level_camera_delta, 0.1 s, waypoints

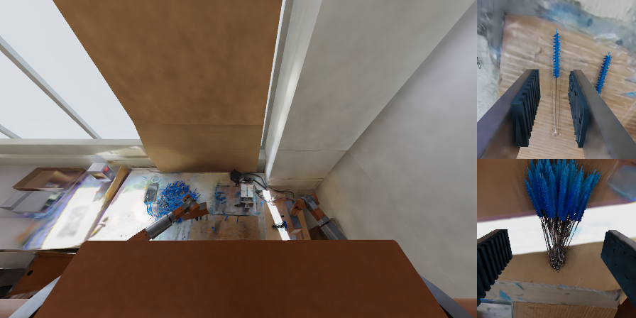R 294 908 262, 0 100 0, 10 0 -100, 70. L -274 945 305, -1 100 0, 96 1 27, 22. Base. Camera 985, 0 75 66, 100 1 0

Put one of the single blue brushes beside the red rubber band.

R500501500500500500499 L501505501500501500501 B500500500
